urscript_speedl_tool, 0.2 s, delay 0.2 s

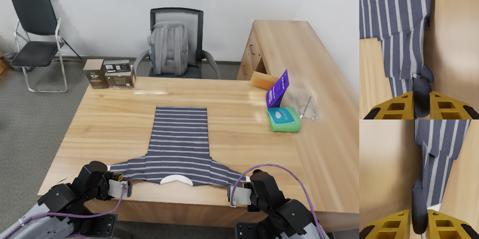R 256 759 207, -14 84 53, 5 -52 85, 11. L -235 748 238, 37 80 48, -5 53 -85, 10. Camera 818, 0 81 58, 100 0 0

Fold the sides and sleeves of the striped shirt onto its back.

speedl(in_tool([-0.002, 0.001, -0.001, 0.00, 0.00, 0.00]), a=5) # right
rq_move(255) # right
speedl(in_tool([0.001, -0.001, -0.001, 0.00, 0.00, 0.00]), a=5) # left
rq_move(255) # left
